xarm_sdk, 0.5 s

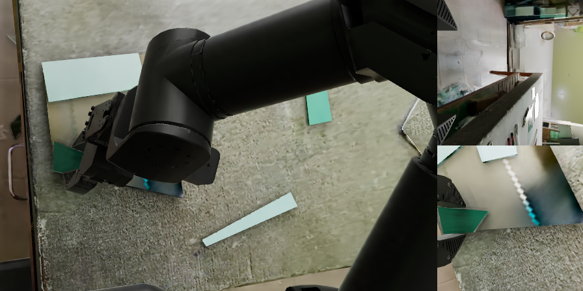R 284 -76 37, 8 20 -98, -93 37 0, 39. L 584 235 75, 94 -14 -30, -15 -99 1, 108. Camera 158 -1 845, 16 -34 -93, -13 -94 33
right.set_servo_cartesian([284.4, -75.8, 37.1, 179.8, 12.4, -111.8])
right.set_gripper_position(307)
left.set_servo_cartesian([583.6, 234.8, 75.1, 177.6, -72.4, -6.2])
left.set_gripper_position(850)

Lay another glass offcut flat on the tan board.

right.set_servo_cartesian([284.7, -77.9, 36.1, 179.9, 12.3, -111.8])
right.set_gripper_position(425)
